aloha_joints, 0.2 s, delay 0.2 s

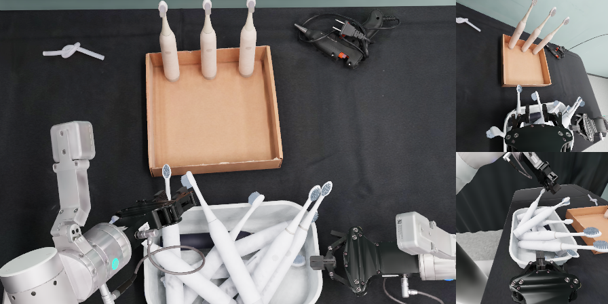R joints 25 49 -48 -77 38 -16 64, 368 -119 76, 3 96 -29, 100 -4 -1, 0. L joints -2 1 6 -121 -76 68 52, 440 80 146, 62 -43 -66, -4 -85 52, 27. Camera 171 7 978, 37 0 -93, -1 -100 0
[-0.031, 0.017, 0.101, -2.104, -1.333, 1.180, 0.912, 0.39, 0.437, 0.860, -0.833, -1.343, 0.671, -0.275, 1.118, 0.00]

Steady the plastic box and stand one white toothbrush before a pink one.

[-0.060, -0.031, 0.064, -2.034, -1.916, 1.054, 1.387, 0.39, 0.454, 0.872, -0.863, -1.340, 0.681, -0.282, 1.108, 0.00]
